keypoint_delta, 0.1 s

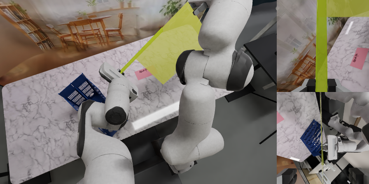R 224 447 532, -71 47 -53, 16 -63 -76, 70. L -85 614 330, -4 52 85, 69 63 -35, 14. Camera 986, 0 93 35, 100 0 0

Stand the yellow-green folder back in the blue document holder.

R497502496502501500500509504 L500500500490491505510509495
